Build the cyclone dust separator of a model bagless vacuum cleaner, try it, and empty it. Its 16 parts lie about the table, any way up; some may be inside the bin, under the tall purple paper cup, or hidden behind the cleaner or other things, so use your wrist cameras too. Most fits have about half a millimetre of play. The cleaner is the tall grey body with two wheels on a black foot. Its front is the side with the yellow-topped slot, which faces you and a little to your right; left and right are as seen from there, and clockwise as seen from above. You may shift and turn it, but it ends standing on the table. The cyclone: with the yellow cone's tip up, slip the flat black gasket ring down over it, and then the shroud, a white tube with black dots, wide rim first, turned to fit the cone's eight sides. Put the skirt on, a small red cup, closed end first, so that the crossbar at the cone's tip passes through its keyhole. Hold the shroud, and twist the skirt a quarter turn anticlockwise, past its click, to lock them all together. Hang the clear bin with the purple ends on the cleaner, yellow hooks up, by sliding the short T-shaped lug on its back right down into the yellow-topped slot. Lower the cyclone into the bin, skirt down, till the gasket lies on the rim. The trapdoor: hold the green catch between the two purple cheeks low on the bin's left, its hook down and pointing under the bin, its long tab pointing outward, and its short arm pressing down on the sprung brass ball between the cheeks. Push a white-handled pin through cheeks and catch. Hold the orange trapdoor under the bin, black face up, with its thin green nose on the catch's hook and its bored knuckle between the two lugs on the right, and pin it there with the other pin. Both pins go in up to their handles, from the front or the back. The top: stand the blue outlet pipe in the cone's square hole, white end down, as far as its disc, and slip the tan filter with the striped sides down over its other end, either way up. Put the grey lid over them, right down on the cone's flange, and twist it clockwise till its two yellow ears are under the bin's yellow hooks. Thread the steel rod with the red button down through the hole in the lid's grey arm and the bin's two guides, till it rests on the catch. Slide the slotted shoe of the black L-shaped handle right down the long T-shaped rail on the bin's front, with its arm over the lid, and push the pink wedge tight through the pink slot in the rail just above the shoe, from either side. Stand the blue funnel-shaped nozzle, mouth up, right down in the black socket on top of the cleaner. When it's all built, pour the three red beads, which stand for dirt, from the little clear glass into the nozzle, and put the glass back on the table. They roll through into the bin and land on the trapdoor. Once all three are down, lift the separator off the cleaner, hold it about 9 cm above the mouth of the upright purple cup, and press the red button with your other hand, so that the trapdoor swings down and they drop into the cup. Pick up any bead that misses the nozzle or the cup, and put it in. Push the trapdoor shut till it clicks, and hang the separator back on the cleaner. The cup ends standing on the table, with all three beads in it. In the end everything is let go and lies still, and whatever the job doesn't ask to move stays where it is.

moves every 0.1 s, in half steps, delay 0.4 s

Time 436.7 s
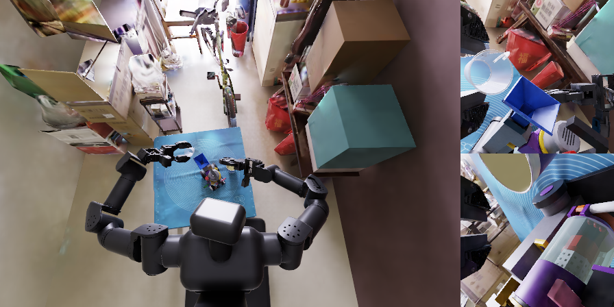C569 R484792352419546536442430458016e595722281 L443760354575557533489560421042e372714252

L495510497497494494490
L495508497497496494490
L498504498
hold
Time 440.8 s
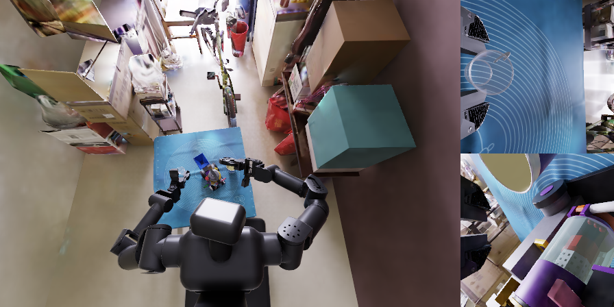C569 R484792352419546536442430458016e595722281 L416825341495570571600501507042e389739226

L504510501
L504510501
L505508503
L504504501
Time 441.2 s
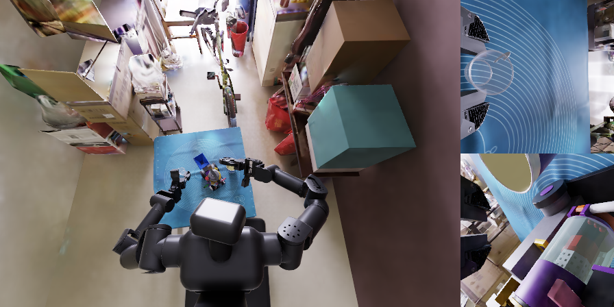C569 R484792352419546536442430458016e595722281 L416828341494570571600501507042e390740227

L504500501
hold
hold
hold
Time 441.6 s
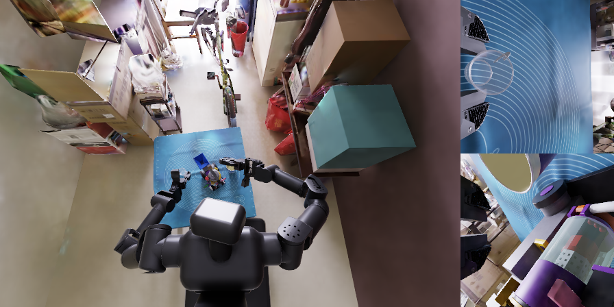C569 R484792352419546536442430458016e595722281 L416830341494570571600501507042e391741227

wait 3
L500504502
L500510500
L500510498
L500510498
L500510500
L498512498
L498506498
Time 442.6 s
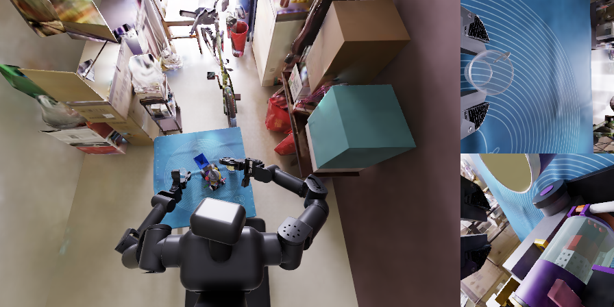C569 R484792352419546536442430458016e595722281 L416831341495570571600501507042e392741227

hold
hold
hold
hold
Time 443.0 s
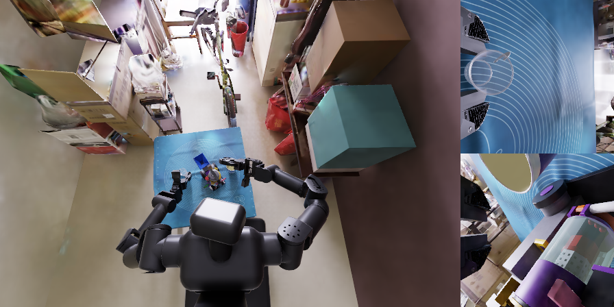C569 R484792352419546536442430458016e595722281 L416832341495570571600501507042e393742227

hold
L500500500500500500514
L500500500500500500514
L500500500500500500512
L500500500500500500506
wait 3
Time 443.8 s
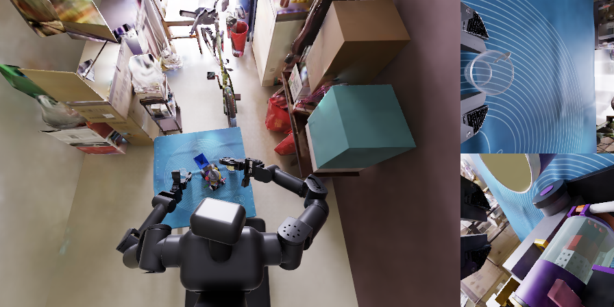C569 R484792352419546536442430458016e595722281 L416832341495570571600501507051e393742227

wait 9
R521482489508502499500 L501492492
R541462480516504498500 L502486484
R546456471516504498500 L499484480
R537454462518504497500 L498480476
R534452457520506497500 L500474472
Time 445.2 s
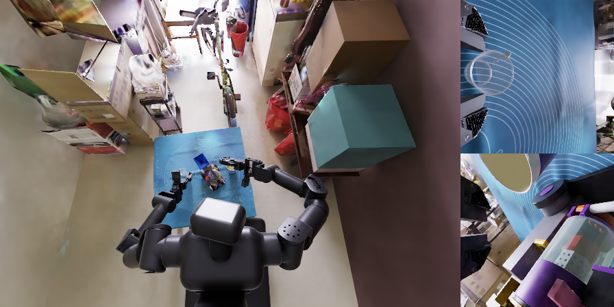C569 R485791352419545537442431457016e596722280 L416832341495570571600500507054e392742227

R529456453518504497500 L499476468
R525458448520504497511 L499488480
R522456444522506497511 L499498492
R517460439518506497508
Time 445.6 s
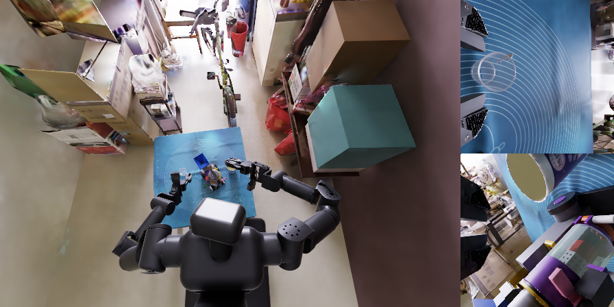C569 R495783347422542546438439451016e607717272 L417828337495570572600500507054e390739224

R513462437520506497512
R509462436522506497510
R505468439518506497508
R501468439520506497507
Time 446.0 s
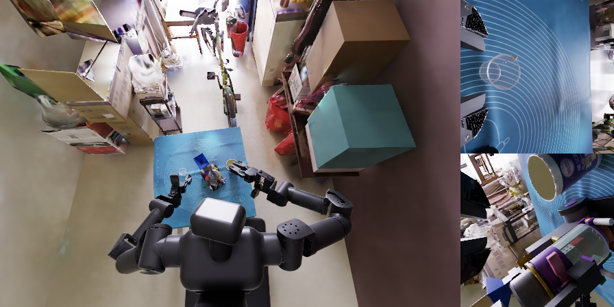C569 R501774338426537556433450445025e614712262 L417825334495570571600500507054e388737221

R500466435525506494505
R498478446518506497500
R488482449518508497500
R482476446527508494500
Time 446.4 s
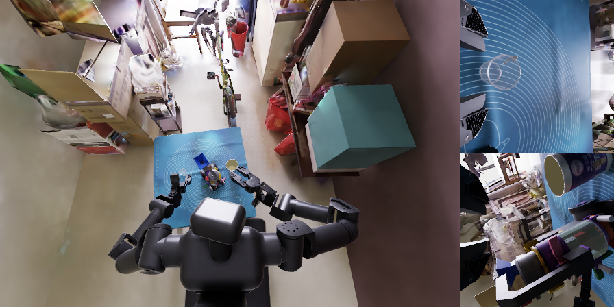C569 R504766327430529565429462441035e618709255 L417825334495570571600500507054e388737221

R462484447530508496500
R451496459530510496500
R446512478523508494500
R452520493516506496500
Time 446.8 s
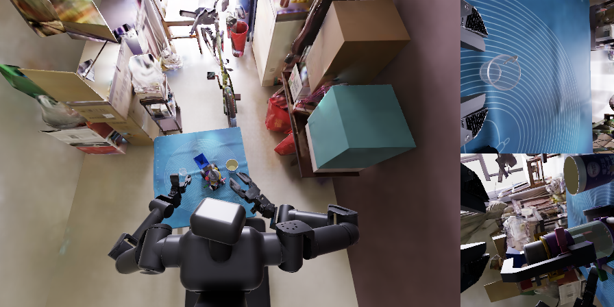C569 R503760316435519574424477439039e618712251 L417825334495570571600500507054e388737221

R462518500512504496500
R470514500510502497500
R476510504508502497500
R481510505506502499500
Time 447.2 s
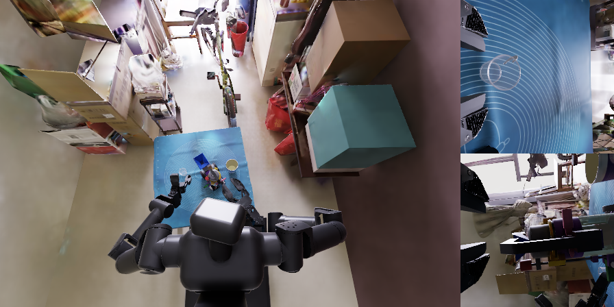C569 R493759310440505580420492440039e610724252 L417825334495570571600500507054e388737221

R484508502506502499500
R488506502
R490504503
R490504503504502499500
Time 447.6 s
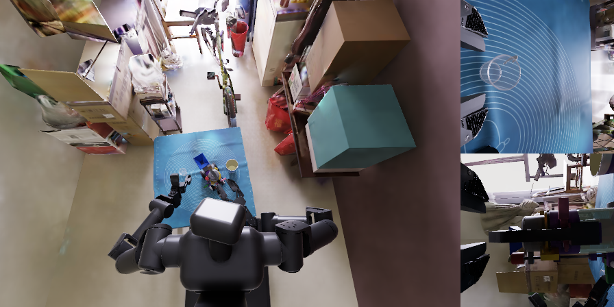C569 R487761310441501581419498441039e604731254 L417825334495570571600500507054e388737221

R490504503
R490506501
R492504503502500500500
R496502503
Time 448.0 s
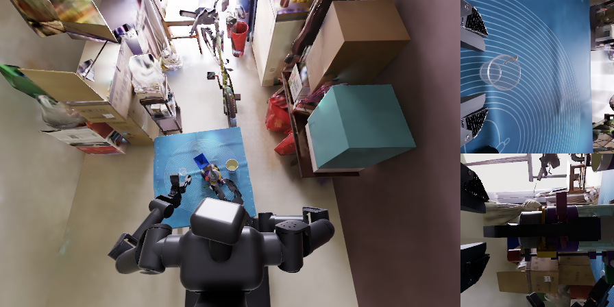C569 R485762310442499582418500442039e602733254 L417825334495570571600500507054e388737221

hold
hold
hold
hold
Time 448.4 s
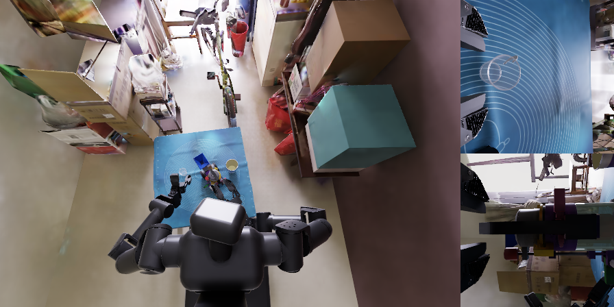C569 R483763311442498582418501442039e600735254 L417825334495570571600500507054e388737221

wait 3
R490498512
R481498525502502498500
R485498520
R489498518
R489502520
R487498520
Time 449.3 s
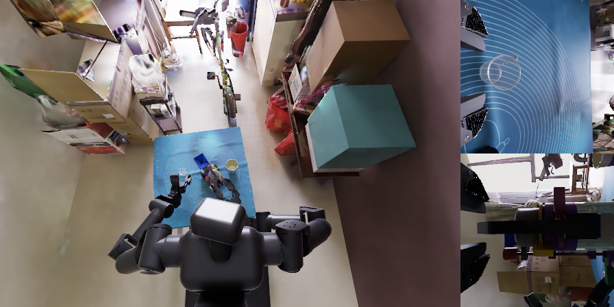C569 R482763312443498582418501443039e599736255 L417825334495570571600500507054e388737221

R492500513
R493500509
R494502511e493498519
R494500511e493498519
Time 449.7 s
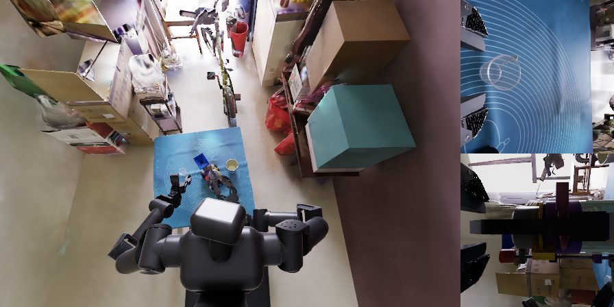C569 R479762316443497582418502443039e596737257 L417825334495570571600500507054e388737221

R491500509
R491502509
R495502507
R499502504
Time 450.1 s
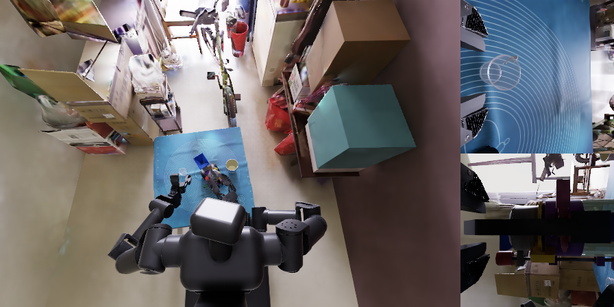C569 R478762319443497582418502443039e595737260 L417825334495570571600500507054e388737221

hold
R498502502500500500461
R498500500500500500461
R500500500500500500469
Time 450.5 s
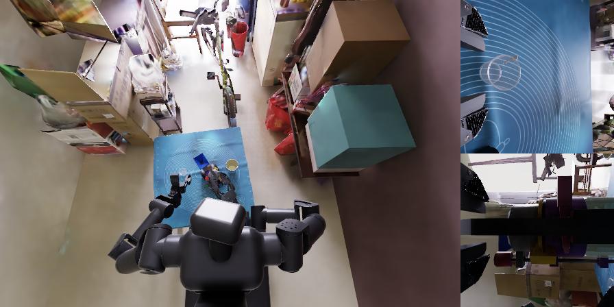C569 R477762320443497582418502443039e594737261 L417825334495570571600500507054e388737221

R500500500500500500484
R500500500500500500484
R500500500500500500484
hold
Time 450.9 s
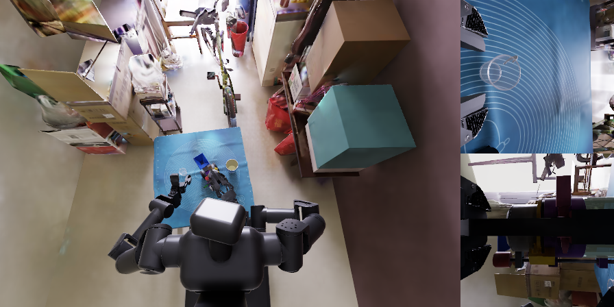C569 R477762320443497582418502443016e594738261 L417825334495570571600500507054e388737221

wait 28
R500496502498500500490
R501492506
R501484506496500501490
R501480506
R499468504
R498458502
R498450500
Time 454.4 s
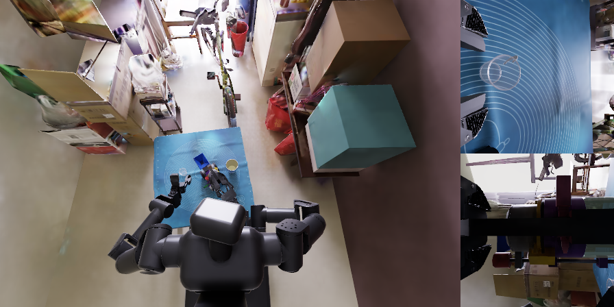C569 R477762321443499582418501443016e594737262 L417825334495570571600500507054e388737221

R496448503
R496454503
R496458503
R496468503
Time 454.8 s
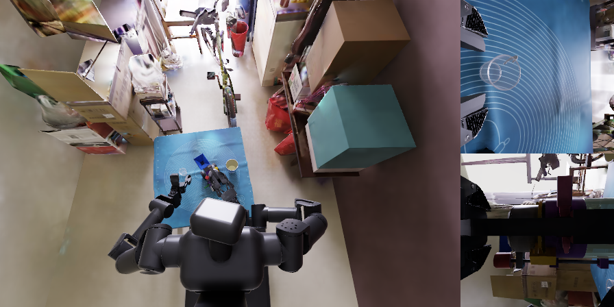C569 R477759321444501583417501444016e596736262 L417825334495570571600500507054e388737221

R498476502
R498480502
R498480502
R498482502
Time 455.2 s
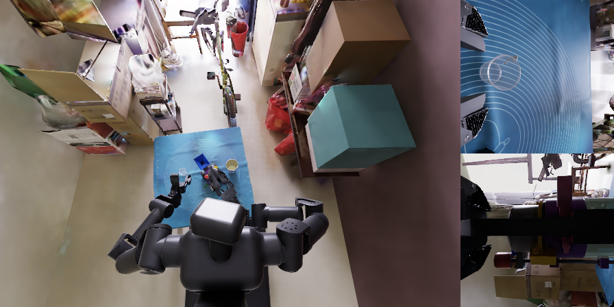C569 R477754321444501583417501444016e597734263 L417825334495570571600500507054e388737221

R498482502
R498482502
R498482502
R498482502
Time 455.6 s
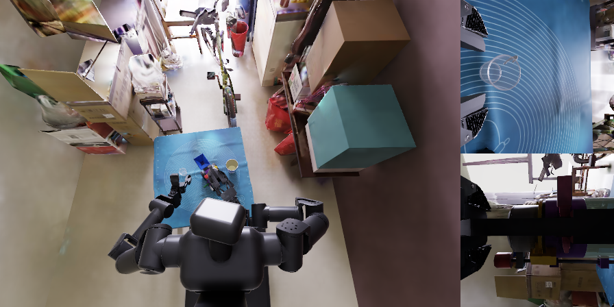C569 R477754321444501583417501444016e597734263 L417825334495570571600500507054e388737221

R498484502
R498486502
R498492502
R498494502
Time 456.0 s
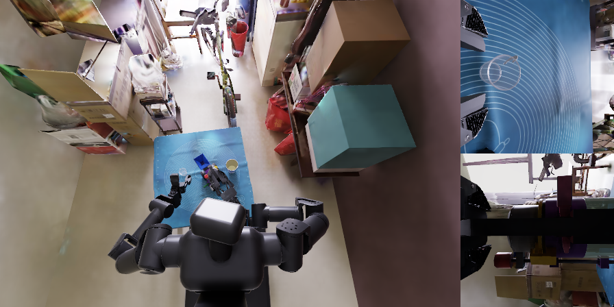C569 R477754321444501583417501443016e597734263 L417825334495570571600500507054e388737221

R498496502
R498496502
R498496500
R498496500
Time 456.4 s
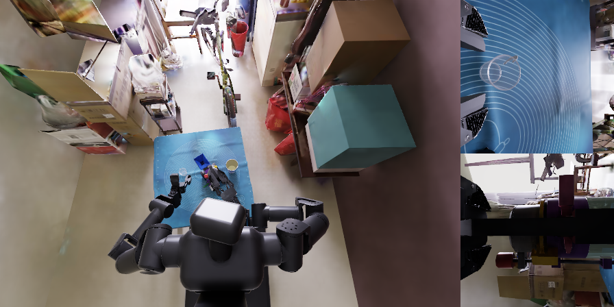C569 R477752321443500582418501443016e597734263 L417825334495570571600500507054e388737221

R498496500
R498496500
R498496500
hold
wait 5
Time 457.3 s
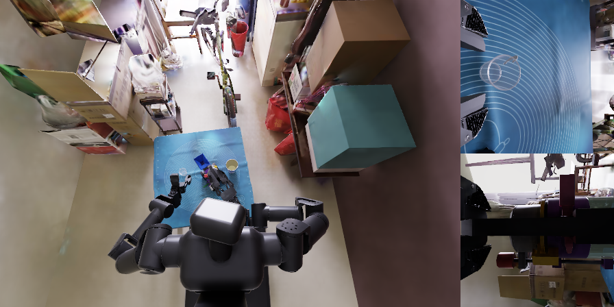C569 R477752321443500583417501444016e597734263 L417825334495570571600500507054e387737221

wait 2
R505498495 L504484485498512510500
R510498488 L508470473493524521500
R515502482 L511462468491530524500
R517510475 L514460470493532523500
R522508468 L514458472493532523500
R530506467 L516460471491532524500
R541492492496502501490 L517460477493530519500
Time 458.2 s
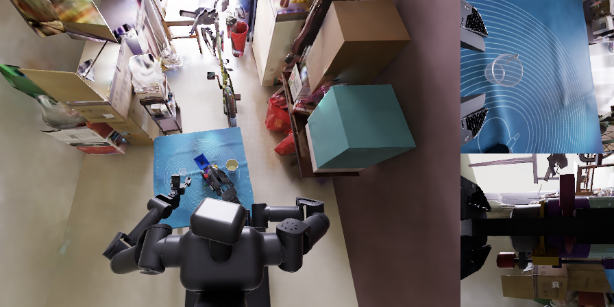C569 R478750321444498582417501444016e598733263 L417821330496572569599510496054e383732222

R549478517498504500490 L516462485496526517500
R544470526 L512470488496520515500e487480510
R536468537500504500490 L514472488496520513500
R531468546 L515466490498522512500
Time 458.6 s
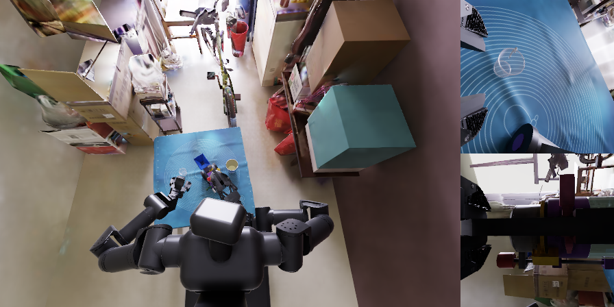C569 R483749316444498583417500444016e602730260 L420813324499575566593525473054e375723226

R531466548500504500490 L513468492498522514500
R532466550 L515470490496522515500
R530468552 L517466491496524515500
R530468552502504500490 L515466494498522512500
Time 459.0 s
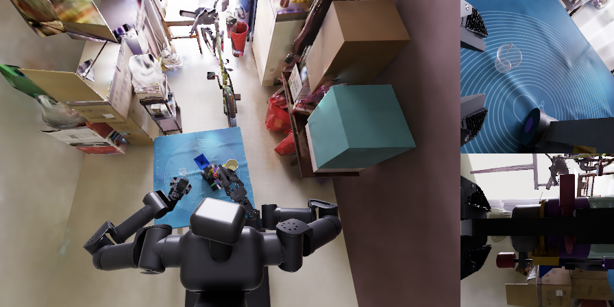C569 R491743322446498584416500446016e608724260 L423807321501578563584533458054e372718229

R531464558 L519462491498526514500
R534462564500504500490 L523456489497532519500
R539460559 L527450492497534519494
R534466550502504500490 L527448494497534519494
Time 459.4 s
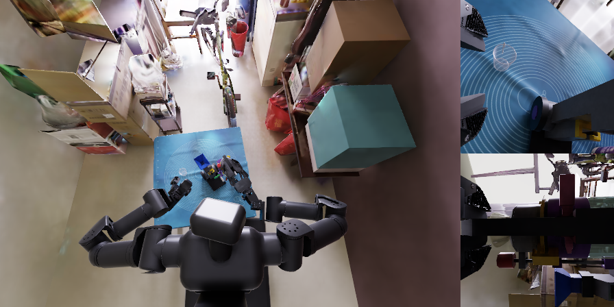C569 R496736333447498585415500447016e612717262 L425801318502580560572540444054e369714233

R520484527 L528448496497536519491
R510498511 L528446498498536516493
R507510503 L528446500498534516491
R507510503 L528448498499536518494
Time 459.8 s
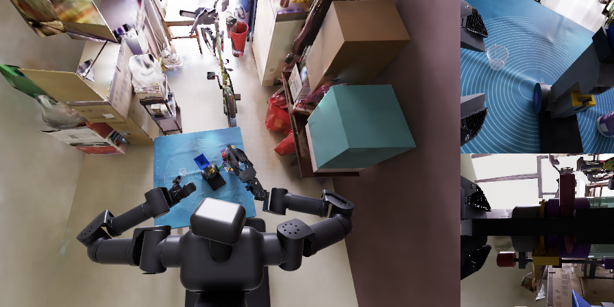C569 R502728344449497586414499449016e614711263 L430793315505583556552546428053e368711238

R507510503 L533446501500536516492
R507510503 L528448500500536516494
R507510503 L529448502500536516492
R507510503 L527448502500536516494
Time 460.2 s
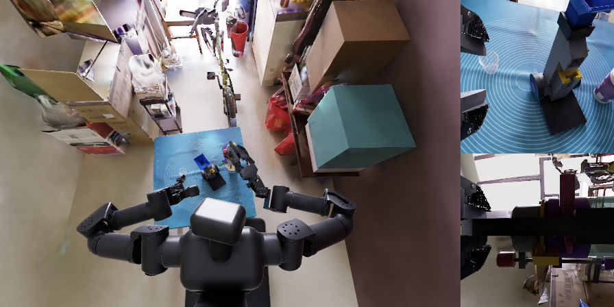C569 R503725346450496586414500449016e615710263 L435783313508585551526548416043e368708247

R505508503 L529448506500538516491
R502506502 L529446508500538516493
R502504500 L529446508502538516491
L527446508502538516494e521378543
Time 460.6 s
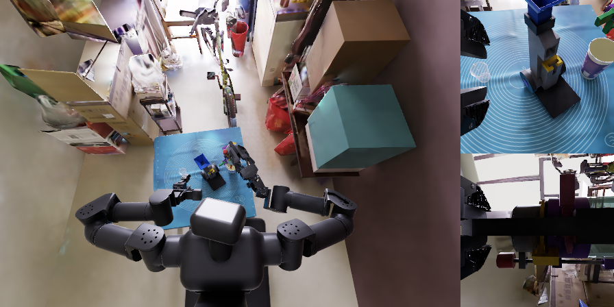C569 R504726346450496586414500450016e615710263 L441773312511588547498547412036e368699258

L526444512504538516492
L526446512504536514494
L513468508503520508500
L511472508503518508494
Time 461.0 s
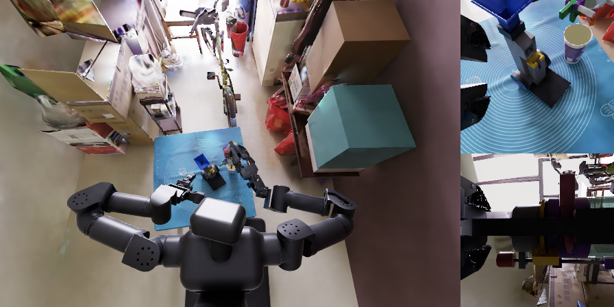C569 R504726347450497587413500450016e615710263 L448764311514590542469544416027e370682267

L516472502499524508495
L518470510501522508500
L507482509501512506500e508470499
L507484505501512504494
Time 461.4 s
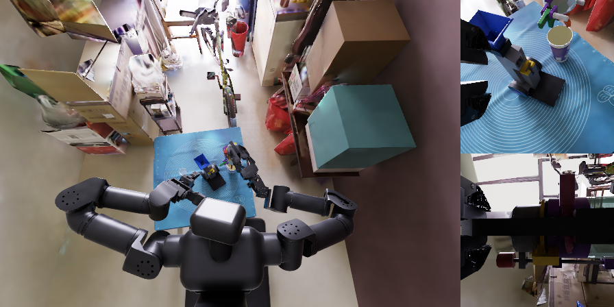C569 R504726346450497587413500450016e615709263 L453756312516590539449542425020e373666269

L509484503501512504495
L507484505503510504500
L507488505503510504500
L505490503501508504500
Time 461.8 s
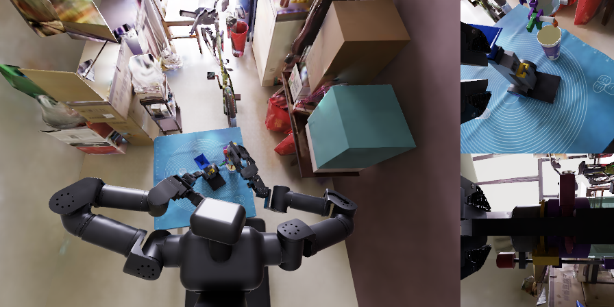C569 R504726346450497587413500450016e615709263 L456752312517591537438539432016e374660268

L505492503500508502500
L507490503500508502500
L505490503500506502500e506484499
L505492503
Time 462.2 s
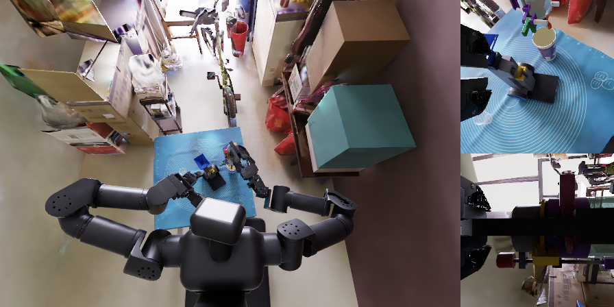C569 R504726346450497587413500450016e615709263 L457749313518592536432538437012e374657267

L500496502
hold
hold
hold
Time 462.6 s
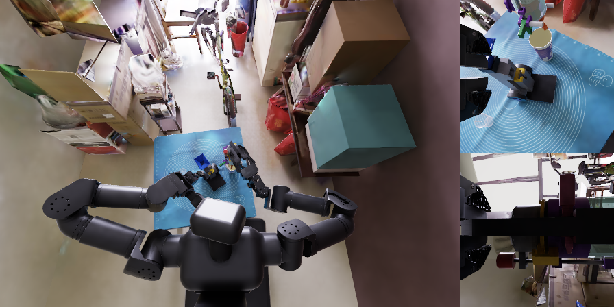C569 R504726346450497587413500450016e615709263 L458747313518592535429537440012e374655267

L512482502501518506500
L525466504499534510500
L528454512503536510494
L528452514503536510494
L530454512503538510489
L528454514505538507493
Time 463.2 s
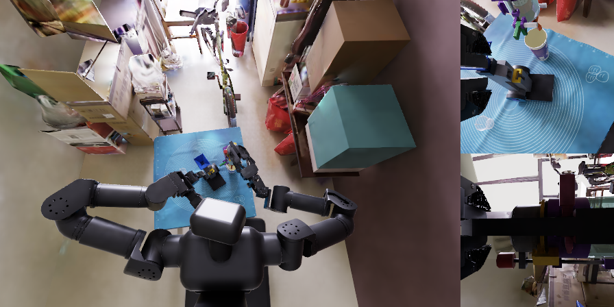C569 R504726346450497587413500450016e615709263 L460745312519593532423535447012e375653266

L528458514505538507500e512490510
L528458514503538508500
L530462512503538508500
L528464514503538508500
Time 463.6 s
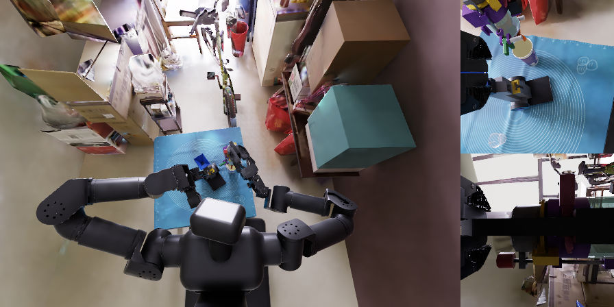C569 R504726346450497587413500450016e615709263 L467737313521594528409529471001e378648266

L526466514503538506500
L527466516505538505500e523496529
L526470514505538505500e525498531
L528472514505538503500
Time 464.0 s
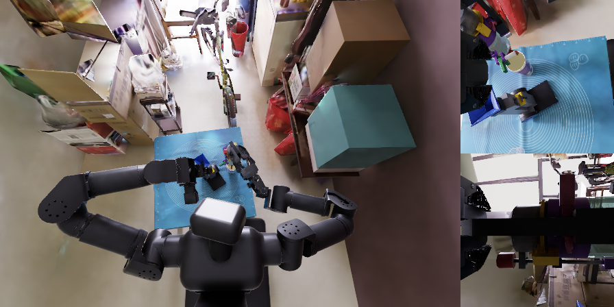C569 R504726346450497587413500450016e615709263 L472729315523594523403525498000e381645269

L527474516505538503500
L525476517505538503500
L525478517505538503500
L525480519504538501500
